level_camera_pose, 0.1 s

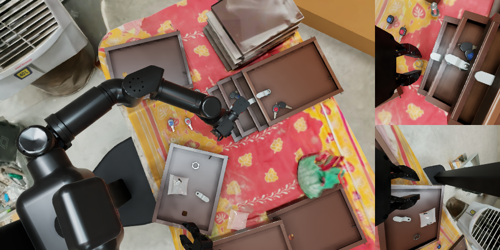R -12 1178 -322, -48 83 28, 22 -19 96, 44. L 131 1217 95, 0 100 -1, 75 0 -66, 43. Camera 1229, 0 100 9, 100 0 0
R497794169452583528522481596044 L533804274500600499575500434043

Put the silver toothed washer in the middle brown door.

R497794169452583528522481596045 L533805274500600499575500434044
